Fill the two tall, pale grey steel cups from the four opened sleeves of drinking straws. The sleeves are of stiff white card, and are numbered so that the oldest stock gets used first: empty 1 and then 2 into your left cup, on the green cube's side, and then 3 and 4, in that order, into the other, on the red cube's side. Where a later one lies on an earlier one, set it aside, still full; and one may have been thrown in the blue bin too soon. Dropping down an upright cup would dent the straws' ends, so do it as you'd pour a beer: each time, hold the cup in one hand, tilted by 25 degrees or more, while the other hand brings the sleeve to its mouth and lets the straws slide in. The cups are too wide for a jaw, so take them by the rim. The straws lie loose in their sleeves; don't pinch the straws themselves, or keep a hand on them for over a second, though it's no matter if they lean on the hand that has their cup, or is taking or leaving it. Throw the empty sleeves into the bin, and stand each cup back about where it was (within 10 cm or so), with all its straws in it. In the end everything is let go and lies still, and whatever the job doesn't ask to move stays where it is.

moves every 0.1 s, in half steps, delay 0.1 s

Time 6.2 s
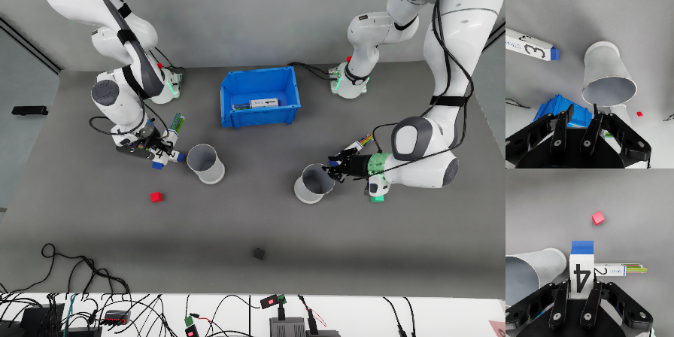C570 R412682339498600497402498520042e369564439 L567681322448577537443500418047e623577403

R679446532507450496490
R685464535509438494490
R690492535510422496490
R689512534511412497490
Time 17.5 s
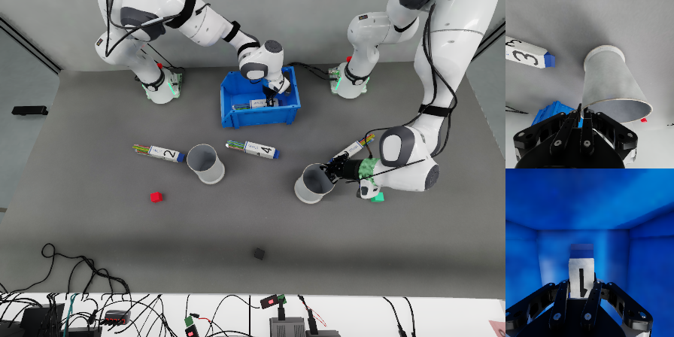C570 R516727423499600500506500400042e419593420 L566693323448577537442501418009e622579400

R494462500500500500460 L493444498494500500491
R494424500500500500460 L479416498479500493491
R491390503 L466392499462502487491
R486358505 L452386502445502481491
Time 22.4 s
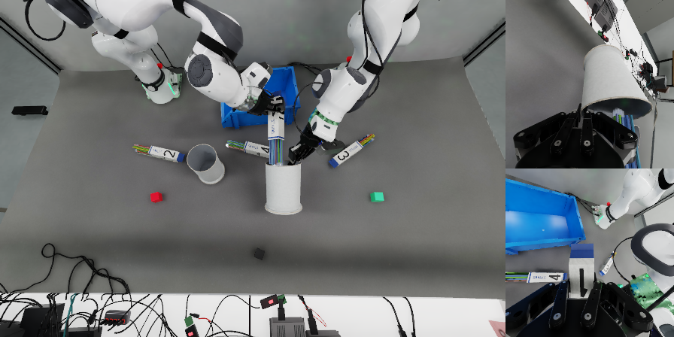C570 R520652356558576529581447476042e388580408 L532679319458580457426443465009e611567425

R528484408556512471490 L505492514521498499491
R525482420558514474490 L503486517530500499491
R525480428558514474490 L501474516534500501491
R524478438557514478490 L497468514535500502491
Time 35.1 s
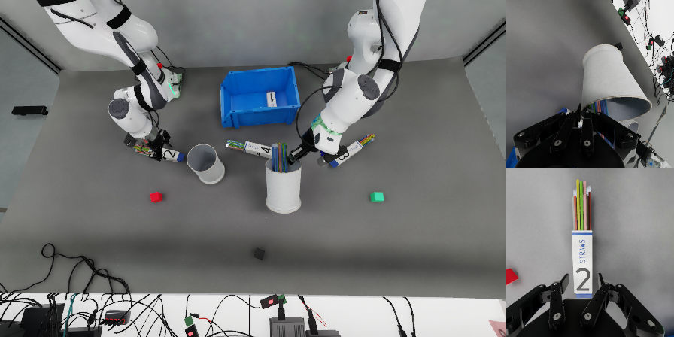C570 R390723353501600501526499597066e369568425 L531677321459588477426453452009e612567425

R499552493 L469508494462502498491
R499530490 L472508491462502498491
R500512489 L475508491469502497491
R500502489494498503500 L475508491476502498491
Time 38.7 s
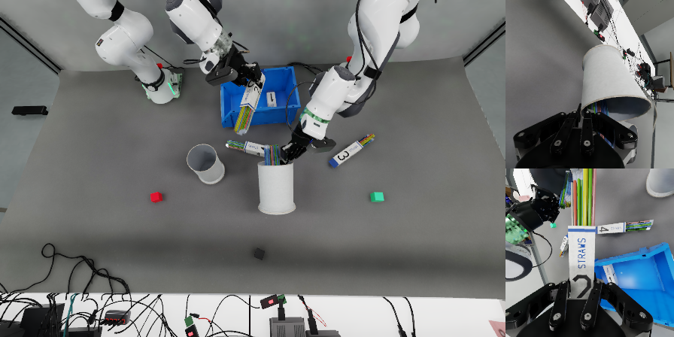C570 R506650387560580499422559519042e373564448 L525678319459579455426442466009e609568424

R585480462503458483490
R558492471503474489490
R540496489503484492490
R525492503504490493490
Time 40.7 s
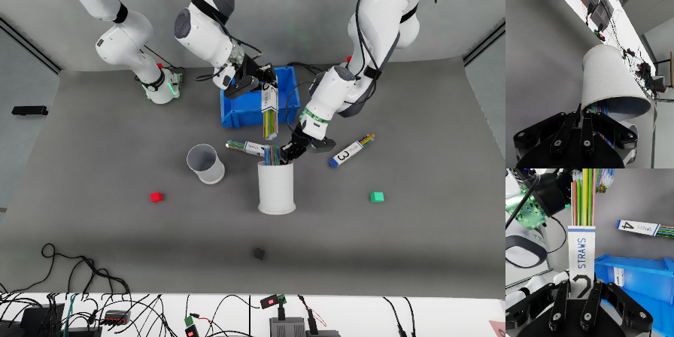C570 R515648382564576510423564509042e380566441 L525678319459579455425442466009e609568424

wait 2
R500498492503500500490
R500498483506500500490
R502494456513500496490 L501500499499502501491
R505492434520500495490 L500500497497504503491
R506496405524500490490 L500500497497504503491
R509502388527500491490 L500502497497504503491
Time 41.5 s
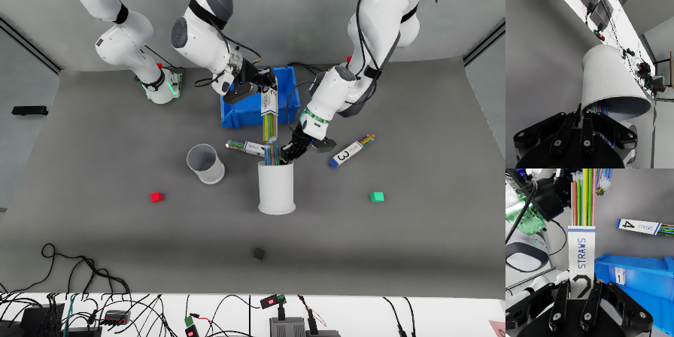C570 R515647376566573517425565514042e382567437 L526678319458579456425442467009e609568424

R510510379526502489490 L497502497
R515516374526504489490 L497504497
R516516379530506488490 L496504501501500501491
R516512384533506485490 L496504501504500501491
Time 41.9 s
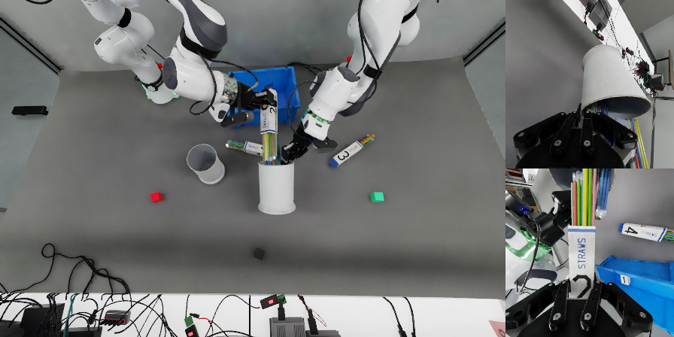C570 R514648359572565525430567525042e388571426 L526678319457579456425442468009e610568423

R514504394541508482490 L496502507516500502491
R513498401547510479490 L494502511527500502491
R513492415551512481490 L496496513537500501491
R511486425554514484490 L497488514540500501491
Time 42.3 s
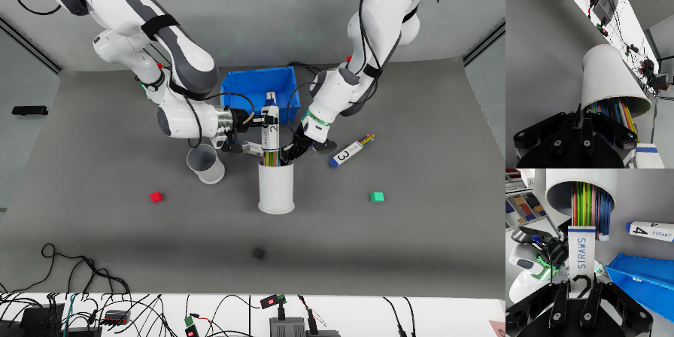C570 R515647344580549535440568542042e393579414 L525679320457583464425445462009e611568423

R511482439555516488490 L500484514542498501491
R512478449555516491490 L500482517544496502491
R512482469544512496490 L500486514535496502491
R510488485533506499490 L500490508524496502491
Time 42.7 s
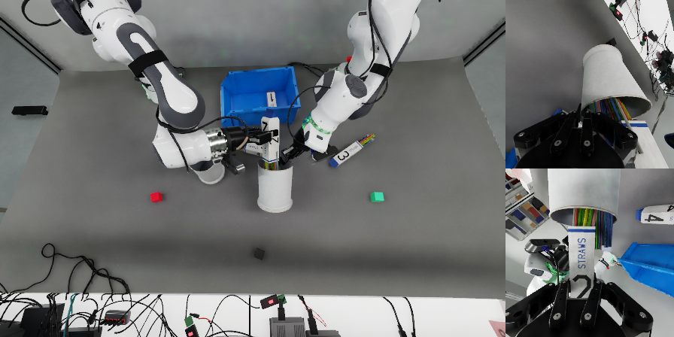C570 R515644334587531539450559563042e394585405 L526677322457589483424455453009e612568422

R510476510520504503490 L497496506516496502491
R508462531514502506490 L497502506510496502491
R506438555510502507490 L496504504508496503491
R500418575508502509490 L497504503507494502491
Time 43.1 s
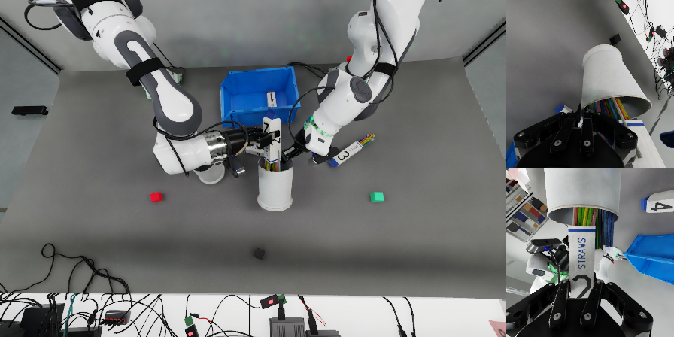C570 R517640335587528540451557566042e393585405 L526676323457589485424456452009e612568422

R490418605501496513490 L497504503507496502491
R482430631494492517490 L494504503506496500491
R468478662481482529490 L493502501
R453526679470476541490 L494502500
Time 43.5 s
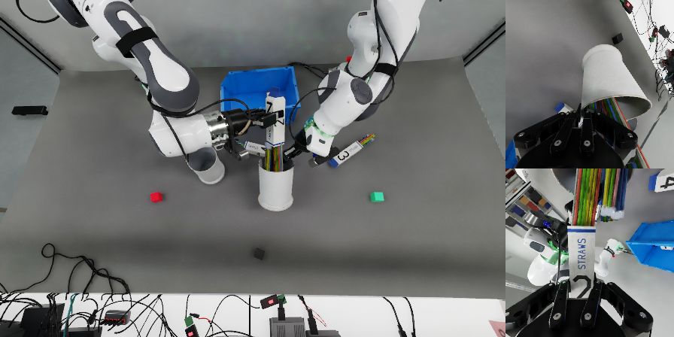C570 R518626349585530544447559561042e391578413 L526677323457589487425457449009e612568422

R446574680460470550490 L499500499
R445602673453470554490 L504498499
R447622660447470557490 L531492498510496499491
R448632651441470560490 L555486497518492499491
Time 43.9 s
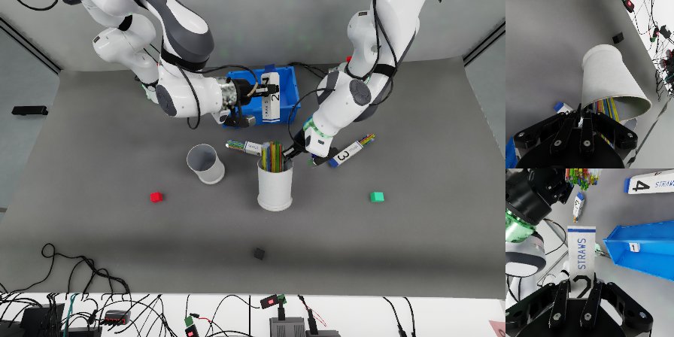C570 R514639377563561549422555531042e388571426 L526677323457590489426459447009e613568421

R448638639438472563490 L588484496531486498491
R450636632435476563490 L610480493538482499491
R451634625437482561490 L619486496545478501491
R452632619435484560490 L619494499549478502491
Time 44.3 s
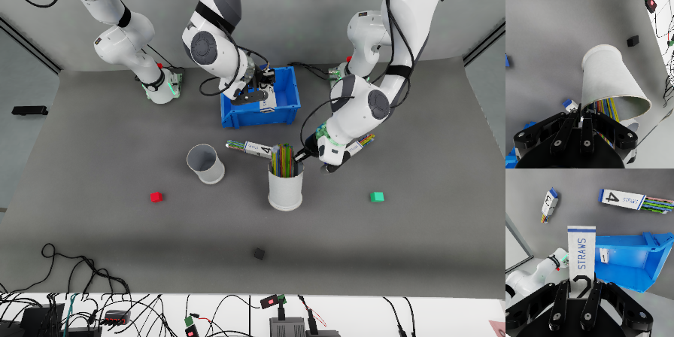C570 R510657396536586537407536506042e388569433 L539676322458591502430469436009e615569419

R450630615438490554490 L612510503551480506491
R453628610441492549490 L602526502552482508491
R459630604451496539490 L592550500551484512491
R466634597460500531490 L585568496549484513491
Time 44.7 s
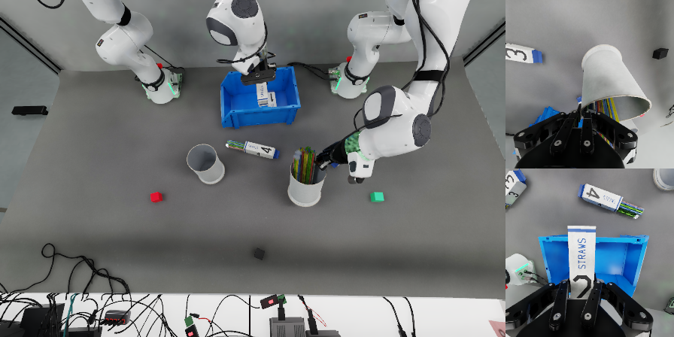C570 R505676416507599513401509491042e392569439 L557678323455587521437486423009e619571414

R476640570473502518490 L562572495539488515491
R484644546480502508490 L541570496530492513491
R488642517486502503490 L516552499517498509491
R492638497489504500490 L500536503508502509491
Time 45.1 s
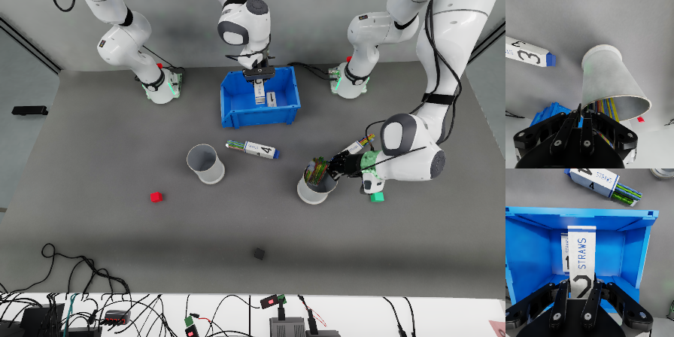C570 R502697427499600505401500490042e399572439 L567690322450580532444498417009e622576404

R494626491492504500490 L494516506503504506491
R496614490490504498490 L494504508500504506491
R497582491490502498524 L497500511
R497552494490502498524 L497500511
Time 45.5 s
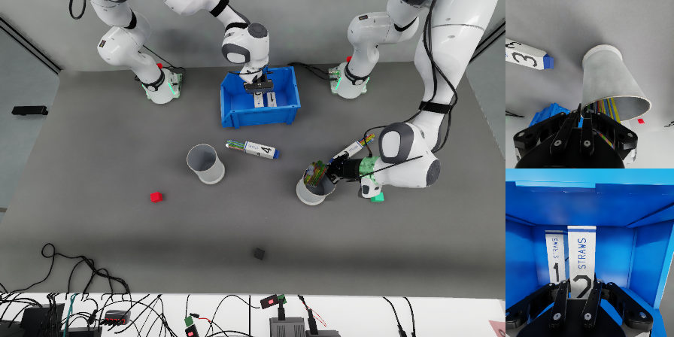C570 R502715427499600505400499491042e406577435 L566692321449579533444498417009e623578401

R497522497490502498524 L498500510
R499502496490502498519 L498500510
R500494494489502497500 L498500510
R500494494489502497500 L498500510
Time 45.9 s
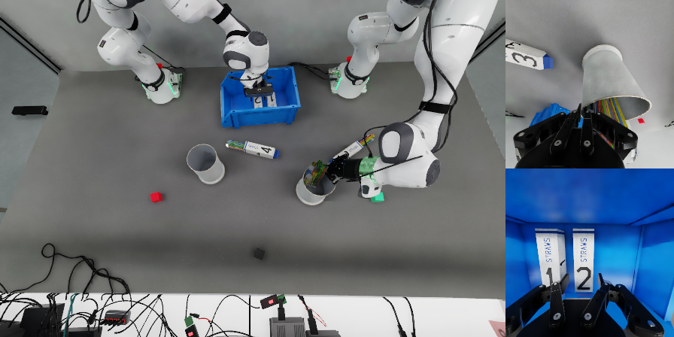C570 R502718427498600505400499491066e409579434 L566692321449579533443497418009e623578401

R500494494489502497500 L500500511
R499494493490500498500 L501500510
R497494497492500497500 L503500509
R494494497 L504500507
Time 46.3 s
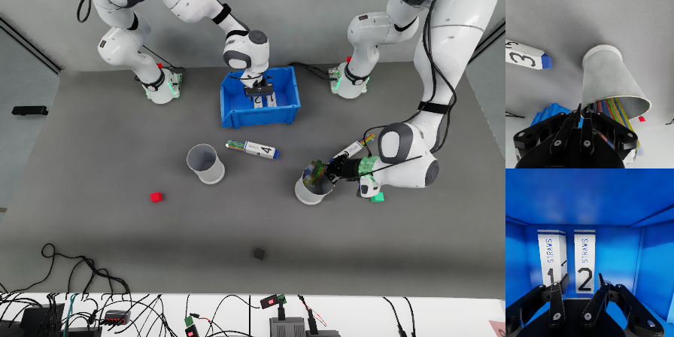C570 R502718426499600502400499491066e409579434 L565693322448579534442497419009e623579401

R494494497 L504498504
R489494497 L503498503
R490496498 L501498504
R492498500 L500498503
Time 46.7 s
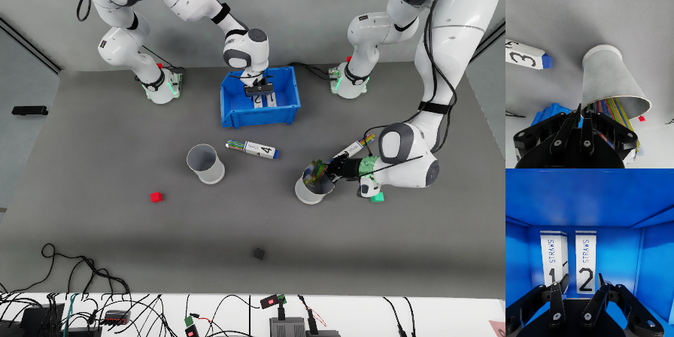C570 R502718426500600500400500491066e409579435 L566693322448578534442497418009e623579401

R494498500
hold
hold
hold
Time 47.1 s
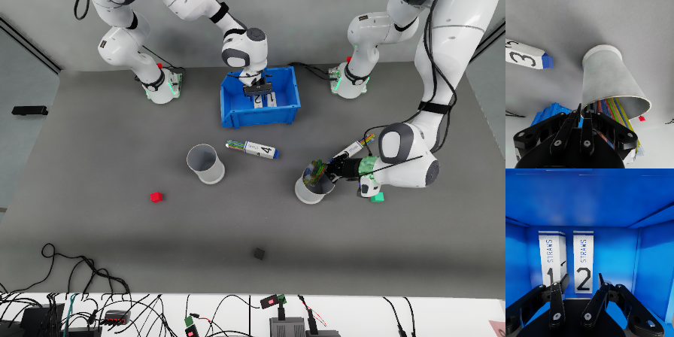C570 R501717426500600500400500491066e408578436 L566693322448578534442497418009e623578401

hold
hold
hold
hold
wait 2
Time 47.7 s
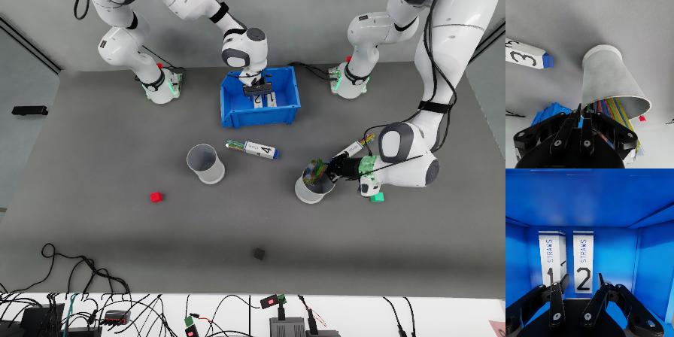C570 R501717426500600500400500491066e408578436 L566692323448578534442497418009e623578401

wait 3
R503502503
R503502503
R503490503 L501500499501500499525
R503476503 L501500499501500499525
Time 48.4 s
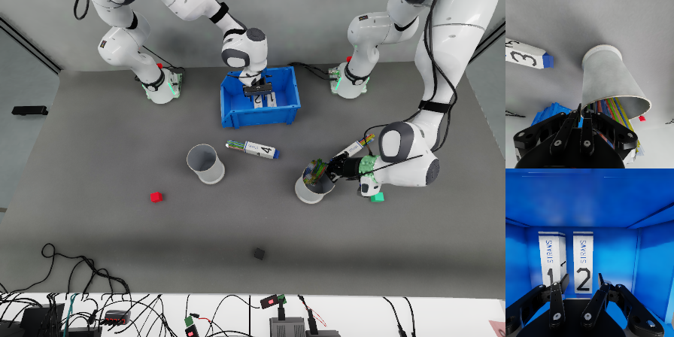C570 R501717426500600500400500491066e407578436 L566692323448578534442497418015e623578401

R499434496503504500500 L501500499501500499525
R495394489504506501500 L501500499501500499514
R474366459516520502480 L500494500
R456352434525532503480 L501484501
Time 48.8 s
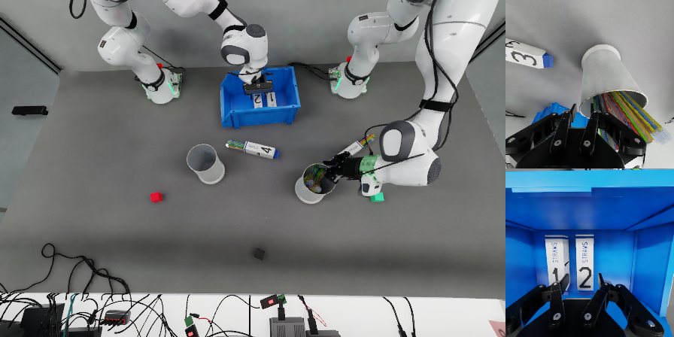C570 R502708424501600501400501496066e403575436 L566691322448579533442496419034e623577402

R435364404535546499480 L501456501501498499500
R422382389544556496500 L504430501
R411406383548564489500 L528412509497482491532
R406424383553568485500 L553406518495468486532
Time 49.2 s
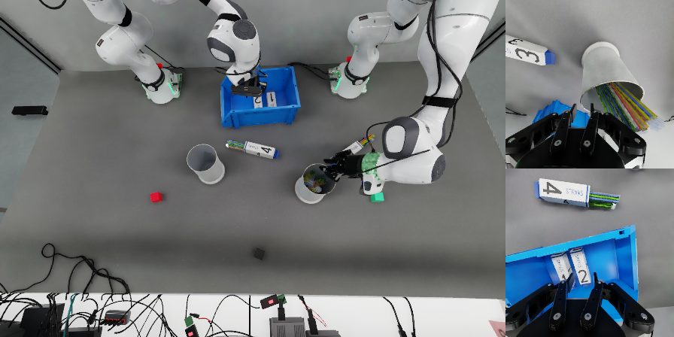C570 R492689406505598519403501524046e391569436 L566684322448579532443496418035e623574407

R398438387550570480500 L588444542491446473531
R394446391548570475500 L613484571489432466519
R390454395544568471500 L616540588489422457507
R388458399540566467500 L612576598492418455500
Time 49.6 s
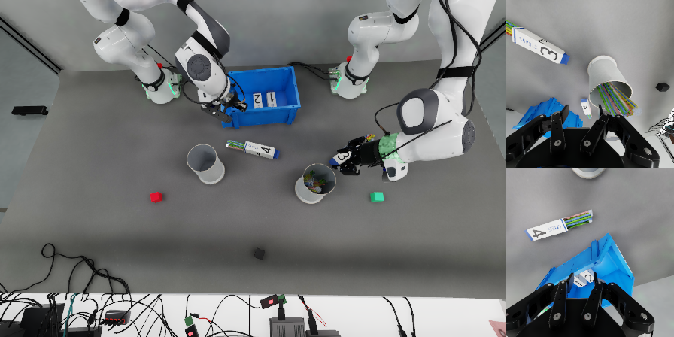C570 R476682384526590535420500560046e381567434 L578677326453587514469498405066e623567423

R388464399533558468500 L600602595495416452500
R388466399529550469500 L591614585499418450500
R391472399519532476500 L580620571505418451500
R395476395512518480500 L574624559509420452500
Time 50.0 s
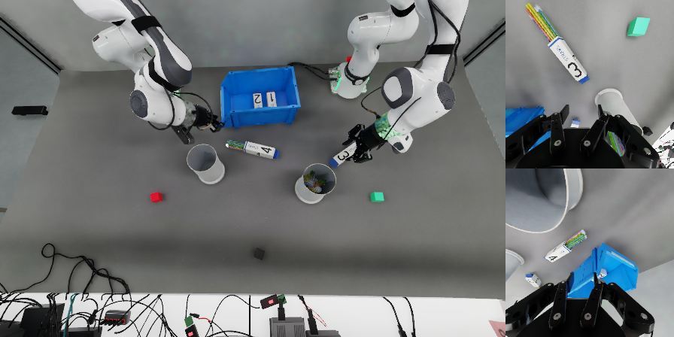C570 R456680365547581536440498580046e374566433 L592693339473596497513501401066e622563437

R404486395507508485500 L569630548513424456500
R411494391506502489500 L566636536513428462500
R439506409504498493500 L546618519512446475500
R460516427504494496500 L527598505510464485500
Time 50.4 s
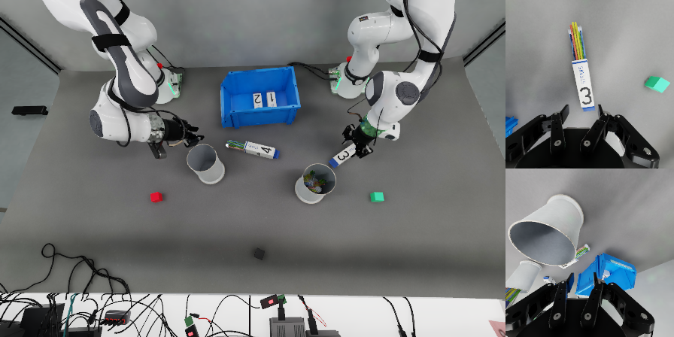C570 R439678351553577534446500584046e371567428 L603709347497600497549499413066e622564434

R486518457503492497500 L509566494507482493500
R503512480503490497500 L502538487503492497500
R509504492503492497500 L496518482
R509496494501492499500 L497508480
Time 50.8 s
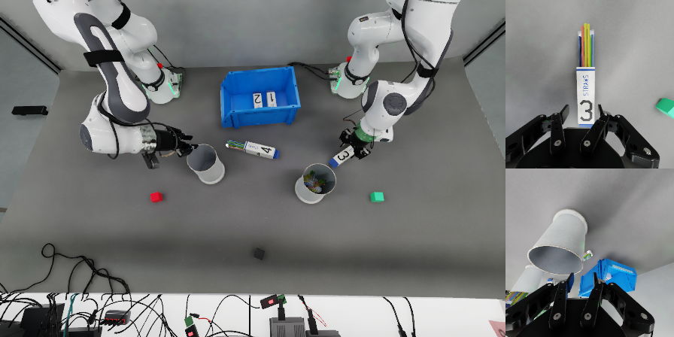C570 R436681346553577535446499584046e372569423 L605717349499600501556501417066e622565427

R509494494500492497500 L497506480
R507494496500492497500 L499506482
R507498496501494499500 L497508486
R504502496 L496510490
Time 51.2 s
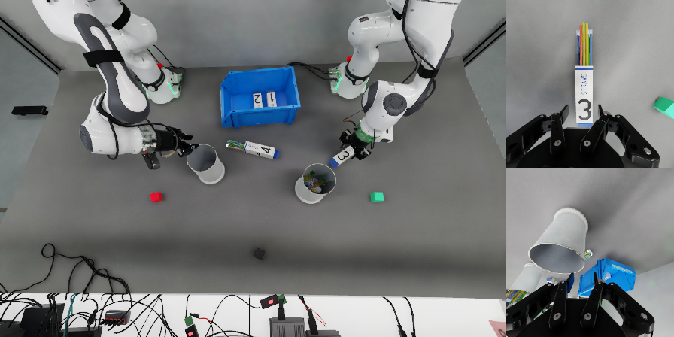C570 R437679346553577536444500583046e373569423 L605716347500600500556500417066e623566426

R503504497 L497510494
R501504499 L497508497
hold
hold
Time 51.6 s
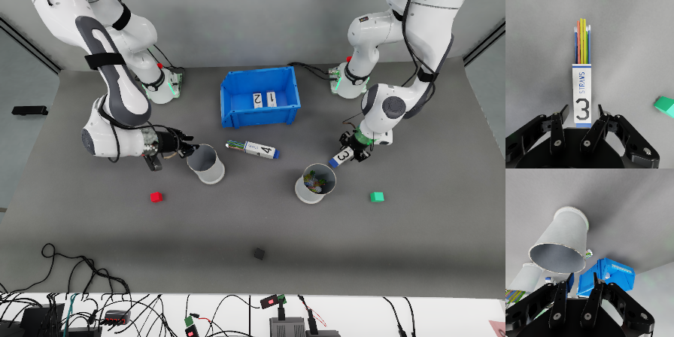C570 R437680345553576537443499582046e373570421 L604718346500600500556501417066e623566424

L499496501
R499496501 L500494503
L500494503
L501494501
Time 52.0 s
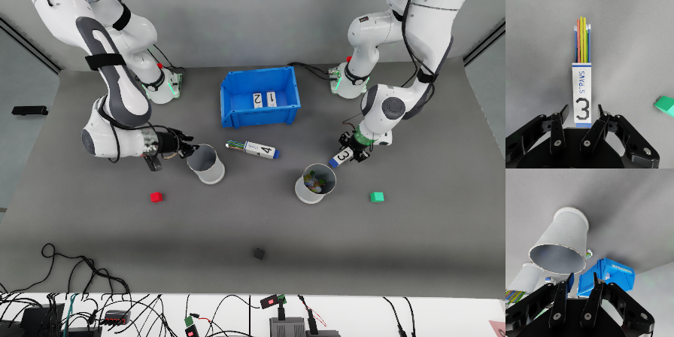C570 R437680345553576537443499582046e373570421 L604718346499600500556500417066e623566424

L503494503
L503496503
L503496503
L503496503
L501496501
L501496501
L501496501
L501496504
L501498504
L501498504
L501500507
L501500507
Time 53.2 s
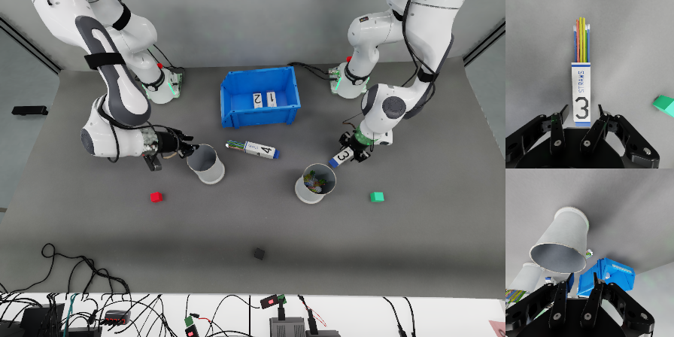C570 R437680345553576537443500582046e373569421 L604717346499600500556500417066e623566424

L501502507
R499502504 L500500506
R499502504
R499502504
